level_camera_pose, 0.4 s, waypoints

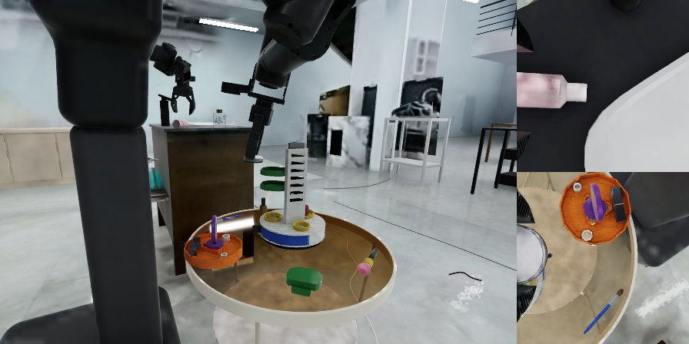R -19 113 759, -24 97 5, 12 -2 99, 57. L -397 -9 1421, -12 96 26, 98 15 -10, 72. Camera 377, 0 21 98, 100 -1 0
R495528440476597505512498599057 L401498605488596526598515490072

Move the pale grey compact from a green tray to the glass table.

R494538426478597504498496600042 L401498607485596523598518490071
